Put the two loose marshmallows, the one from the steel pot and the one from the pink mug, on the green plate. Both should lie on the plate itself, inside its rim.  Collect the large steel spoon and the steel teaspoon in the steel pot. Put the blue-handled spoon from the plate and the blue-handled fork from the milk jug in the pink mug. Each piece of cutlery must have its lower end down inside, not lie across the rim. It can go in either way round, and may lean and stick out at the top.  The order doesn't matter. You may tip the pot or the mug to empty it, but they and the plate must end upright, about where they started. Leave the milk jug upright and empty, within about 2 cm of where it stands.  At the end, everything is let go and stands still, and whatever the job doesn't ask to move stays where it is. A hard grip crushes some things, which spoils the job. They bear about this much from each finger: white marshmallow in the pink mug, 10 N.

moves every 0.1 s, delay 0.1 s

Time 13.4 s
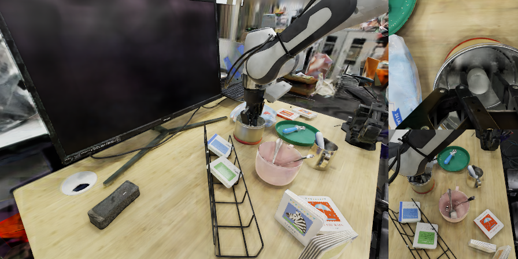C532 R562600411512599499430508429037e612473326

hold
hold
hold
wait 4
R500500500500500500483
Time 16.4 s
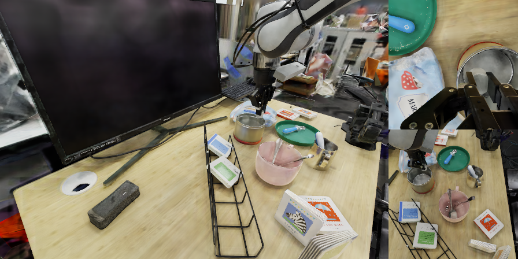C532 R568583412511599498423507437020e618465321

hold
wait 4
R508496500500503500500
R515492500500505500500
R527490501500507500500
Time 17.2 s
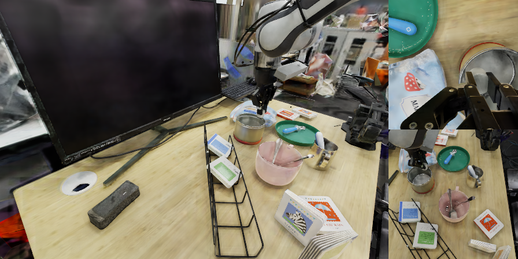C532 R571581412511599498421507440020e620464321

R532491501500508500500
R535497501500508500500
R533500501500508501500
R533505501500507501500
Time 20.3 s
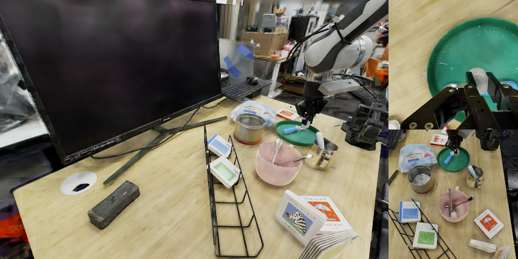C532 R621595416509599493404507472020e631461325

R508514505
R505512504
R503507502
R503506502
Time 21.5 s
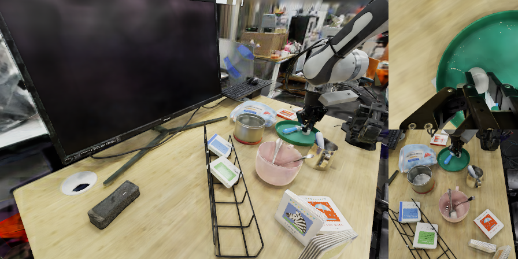C532 R626605418509599494404507474027e630465330

hold
hold
hold
hold
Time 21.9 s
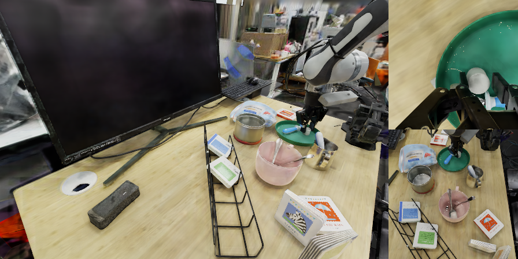C532 R625605418508599494404507474036e630465330

R500499500
R500497500
R498488499
R497480498500501500500
R491469492501504501500
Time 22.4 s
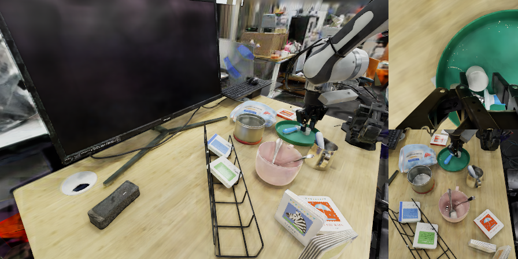C532 R625603418509599494404507474036e631464329

R488466487501506501500
R478466476502509501486
R472467471503511501486
R473475471503510501489
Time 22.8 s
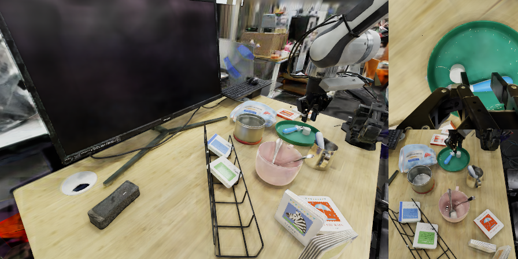C532 R617589412506600495401505485029e634457320

R479481476503509501500
R482486479503509500500
R478486477503509500500
R476486475502509501500
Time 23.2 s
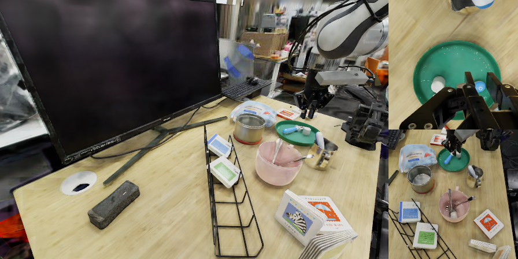C532 R606580400505600499400505501023e637450308

R479487477502508501500
R479489477502508500500
R476490475503509500500
R476492475503509500500
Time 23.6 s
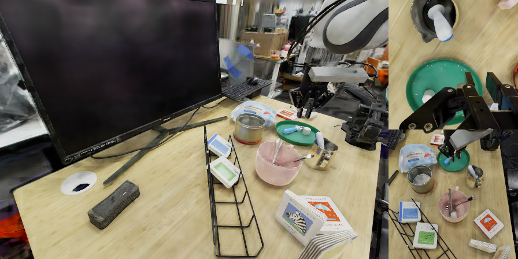C532 R597576392504600501401503513023e640447302

R478493476503509501500
R477495476502509501500
R476497475502509500500
R476501475503509500500
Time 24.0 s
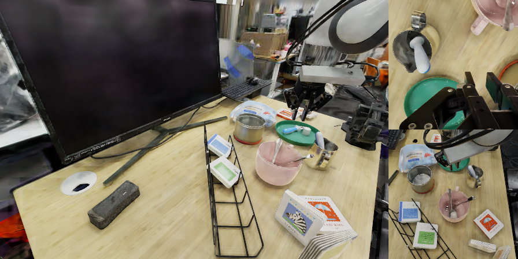C532 R586573381503600504404502528023e642445296

R476503475503509500500
R479505478502507500500
R483505482502506500500
R491503491501504500500
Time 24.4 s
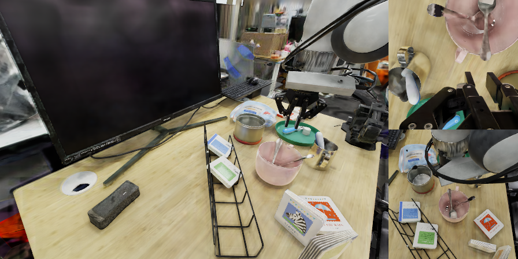C532 R576574371504600507408501539023e641445294

R493505492501503500500
R492506493501503500500
R490507491501503500500
R494506494
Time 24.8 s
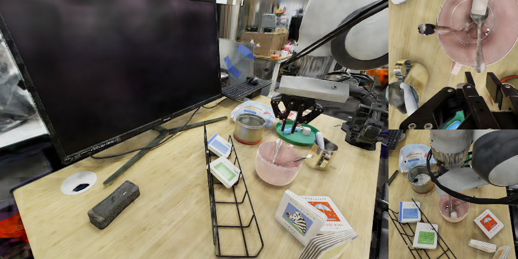C532 R573576368505600508409501542023e640445294

R497504498501501500500
R497505497501501500500
R496507495501502500500
R496506496
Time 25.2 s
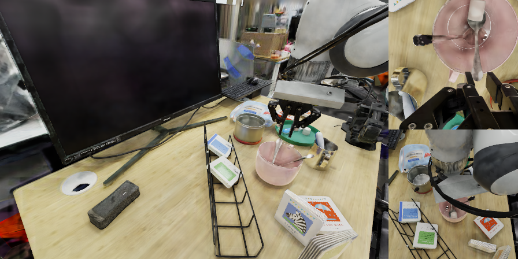C532 R572578367505600508410501545023e639445294

R497505498
R498506498
R499505499
R499502499
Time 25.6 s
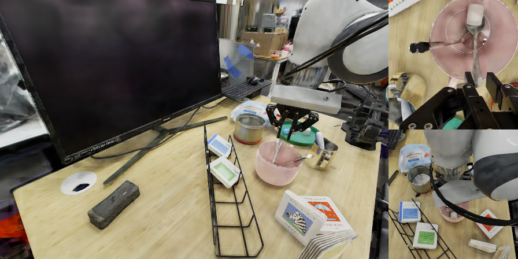C532 R571581366505599509411501545023e637446295

hold
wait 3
R498511496500501500500
R495521493
R495519495
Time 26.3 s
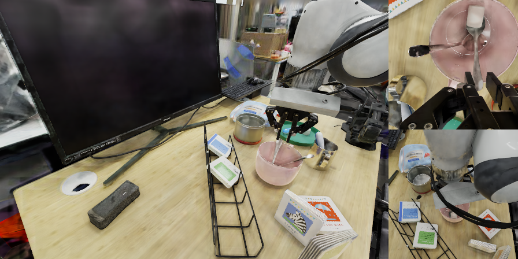C532 R570583365505599509411501546023e636446296

R496515500
R500511502
R499515501
R499512501
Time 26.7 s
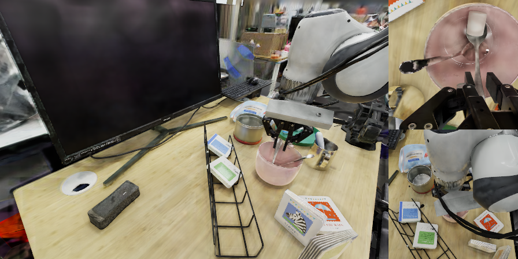C532 R569589364505599509411501546023e632448298

R499507502
R500505503
R500508503
R500508503
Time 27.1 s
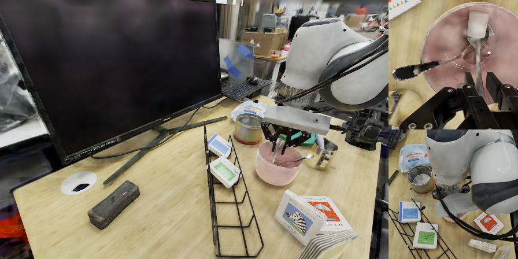C532 R569593364505599509411501546023e630449299

R500507503
R501506504
R501505503
R500503502
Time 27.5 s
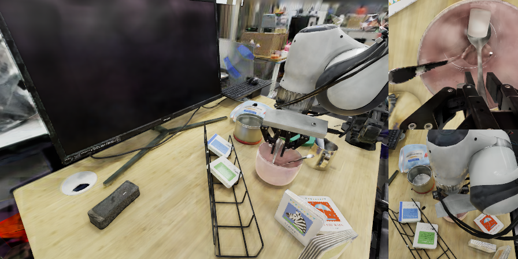C532 R570595365505599509411501546023e628450301

hold
hold
R499500500500500501477
R499500500500500501477
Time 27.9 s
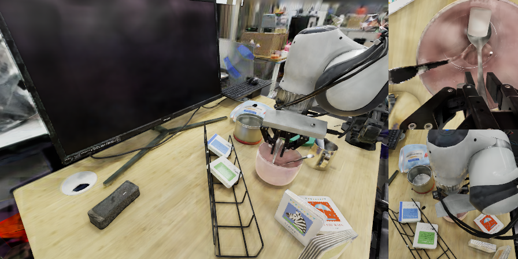C532 R570595365505599509411500546022e628450301

R500500500500500500480
R500500500500500500489
R500500500500500500490
R500500500500500500490
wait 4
R500498500
R500495500
R501488501496500502490
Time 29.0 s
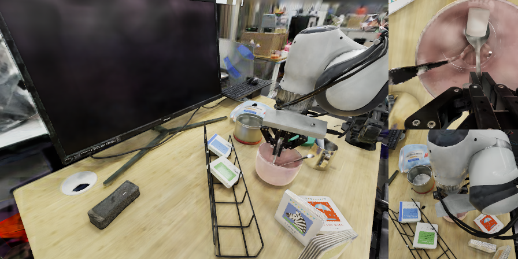C532 R569595365505599509411500546010e628450301

R501482502494500503490
R502479503491500505490
R501481501489500506490
R500484501487500507490
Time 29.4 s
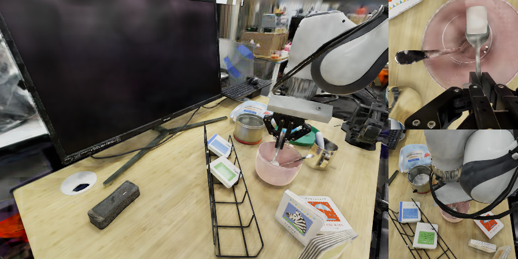C532 R570588366500600499411500546010e632449300

R500485503486500507490
R499487501486500507490
R499489501486500508490
R499491501487500508490
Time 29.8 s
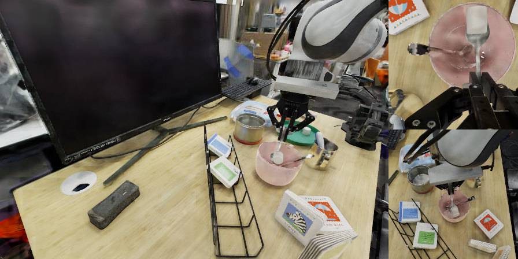C532 R571582367490597480412500547010e634449302

R499491501487500507490
R498495501492499504490
R498499502
R498501500
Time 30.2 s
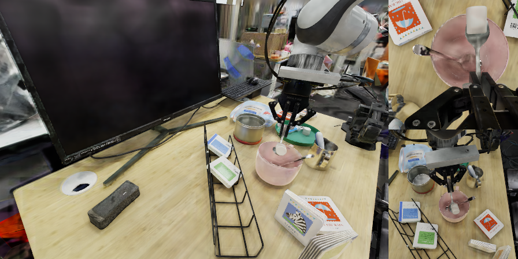C532 R571579367483592466411500546010e633450306

R499500499
hold
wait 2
R506499509500499500490
R513498519500496500490
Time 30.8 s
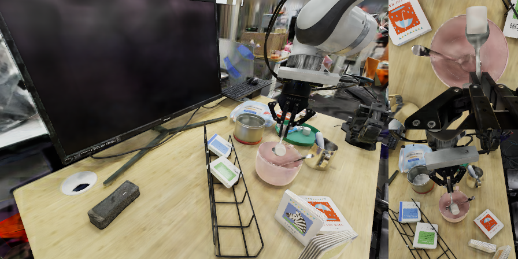C532 R570580367483593466411500546010e633450306

R518498527500492500490
R518499528499489500490
R516499526500487499490
R517499526500486499490
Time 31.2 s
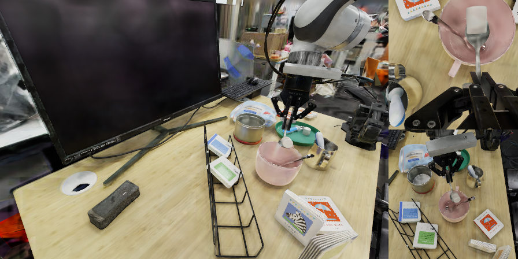C532 R578579379487593465405499532010e632453312

R517498526499485499490
R518499527499485499490
R517500528499484499490
R517501527500484500490
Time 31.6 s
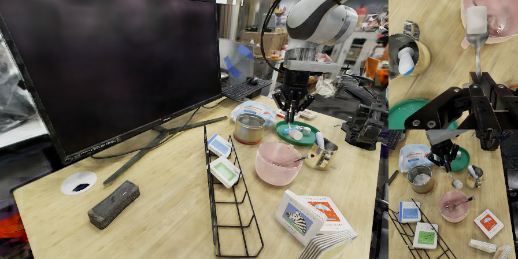C532 R585578390496593463400500510010e629457319

R517501526500484500490
R518502526500483499490
R517502525499483499490
R516504525499483499490
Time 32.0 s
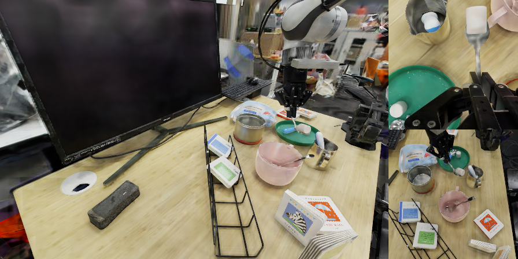C532 R591579399504593463401500488010e628462324

R517505524500483500490
R516506523501484500490
R515509522502484500490
R514512522504484501490
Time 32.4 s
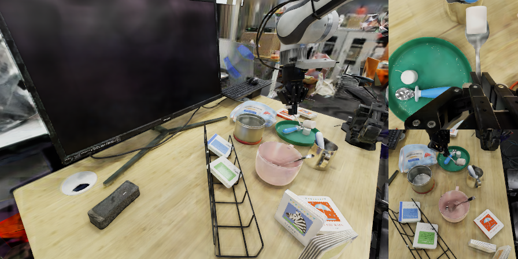C532 R598581409513593466407500464010e626466329

R513517520506485503490
R512519518507486504490
R512523514508487505490
R510524513509488506490
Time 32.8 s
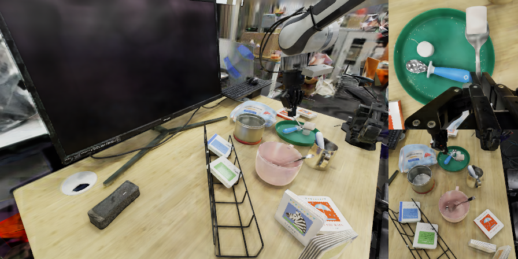C532 R603589418514597479418500443010e627467331

R506515506506493504490
R505512504504495503490
R502512505504494503490
R505517506505494503490
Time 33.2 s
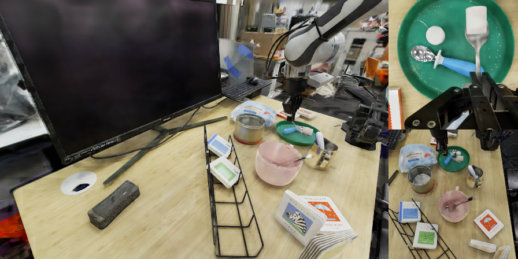C532 R605595420511599487424500435010e628467331

R504512503502497502490
R499506501505499496490
R497504500510499490490
R496504496513499486490
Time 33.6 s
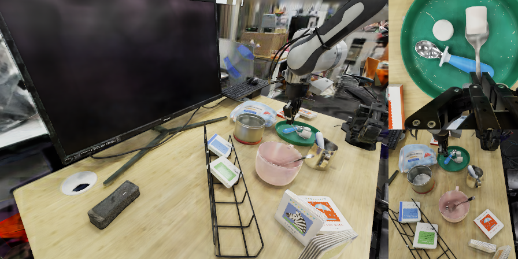C532 R606599422515599498427510433010e627467330

R497502495512500487490
R501498499511500487490
R502499499512500487490
R499501498512500487490
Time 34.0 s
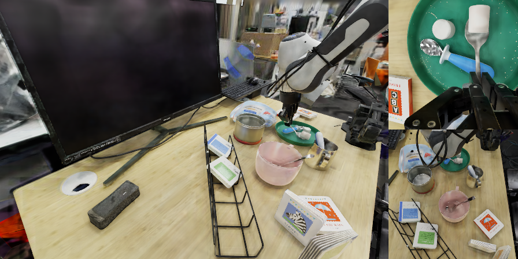C532 R605599420531594512430531435010e620466324

R498502499512500486490
R500501500512500486490
R500501500512500486490
R500500500507500492490
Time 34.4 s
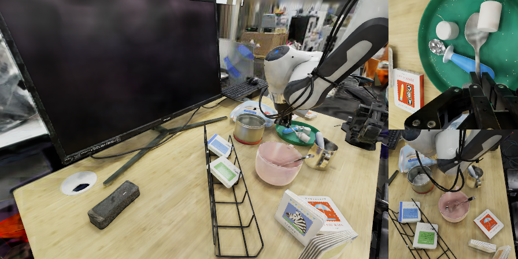C532 R604600419548584527438554443010e611469319

R501499502503500498490
R504498505
R503499502
hold
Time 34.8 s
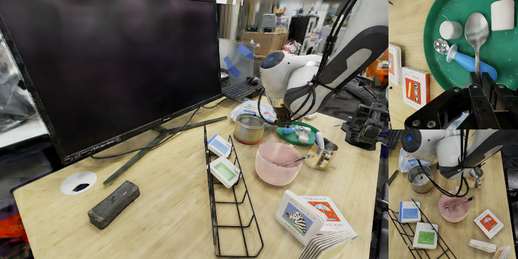C532 R604600420550581531440559445010e608470317

hold
hold
R501500502
hold
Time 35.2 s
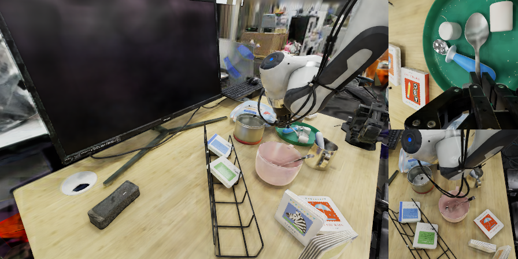C532 R604600419551580531441559445010e608470317

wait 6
R499495500
R499490500
R494478500499499502490
R490471499498498503490
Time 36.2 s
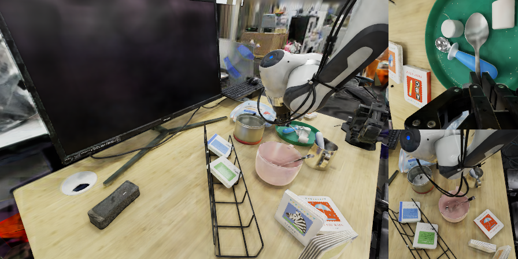C532 R602596420550581532441558445010e610468316

R481465499496498507490
R475464499496497509490
R465463501495496512490
R459464500494496514490
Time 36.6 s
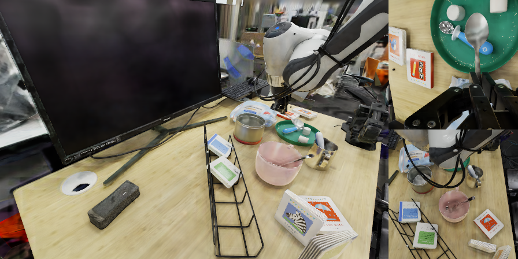C532 R591581421537588530437548439010e616461314

R461474500494497513490
R468482501495497510490
R469490500496497509490
R466489501496498510490
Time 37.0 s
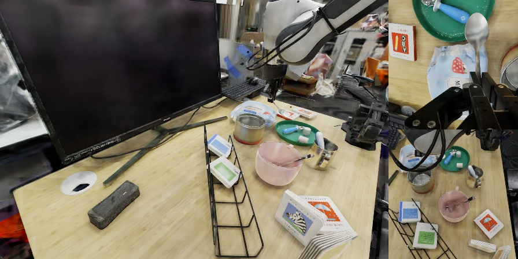C532 R578572421522594526433534434010e620459313

R470492501496498509490
R474496500496498508490
R485500500498499505490
R487501500499499504490
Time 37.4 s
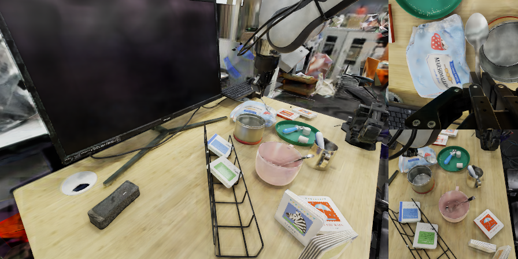C532 R566569421510597522432523431010e620460315

R487502500498498505490
R484502499498498506490
R491501500499499504490
R493501499499500502490
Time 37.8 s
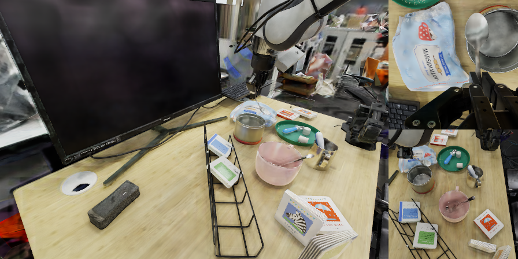C532 R561570421504598520432517429010e620461316

R493502499499500502490
R492503500499499503490
R493503500499499503490
R494503499499499503490
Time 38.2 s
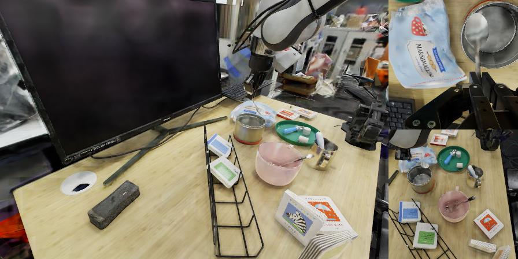C532 R558571421500598519432514428010e619461316

R494503499499499503490
R496503499
R499502500
hold
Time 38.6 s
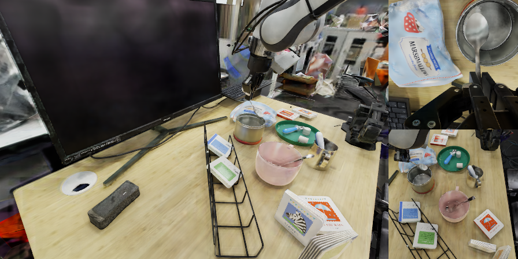C532 R556572421497598518432512428010e619462317

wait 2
R494512497499500504490
R490522496499500507490
R491525498500499507490
R495519499500499505490
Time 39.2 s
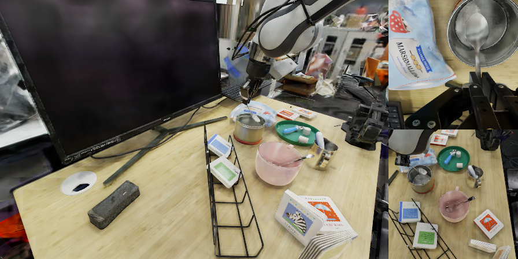C532 R554577420492598517432507427010e619463319

R496512497500500504490
R497512497500500503490
R498510498
R499507499
